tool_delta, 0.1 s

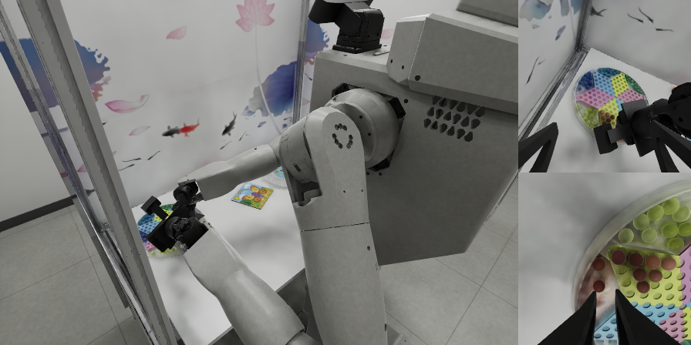R -266 787 740, -12 99 2, -96 -12 25, 18. L -284 600 609, -60 46 65, 56 -34 76, 89. Camera 830, 0 56 83, 100 0 0

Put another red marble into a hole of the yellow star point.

R496496501501500501501 L502498500500501500501
